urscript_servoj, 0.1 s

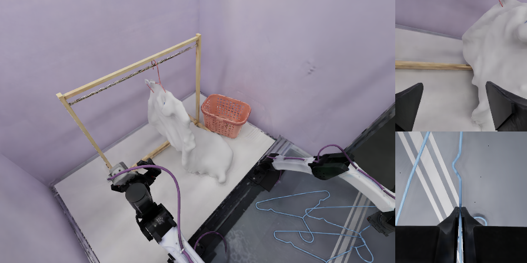R joints 178 135 124 -65 -36 -66, -504 -366 91, -21 -59 -78, -93 36 -2, 3. L joints -1 46 53 -13 20 -29, 298 230 346, 93 -35 -10, -25 -83 50, 88. Camera -105 333 990, 44 -46 -77, -72 -70 0
servoj([3.1011, 2.3589, 2.1705, -1.1357, -0.6337, -1.1490]) # right
rq_move(247) # right
servoj([-0.0097, 0.8079, 0.9280, -0.2189, 0.3422, -0.5021]) # left
rq_move(0) # left

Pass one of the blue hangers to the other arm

servoj([3.0783, 2.3206, 2.1337, -1.1280, -0.6527, -1.1496]) # right
rq_move(255) # right
servoj([-0.0151, 0.8017, 0.9433, -0.2527, 0.3418, -0.4844]) # left
rq_move(19) # left
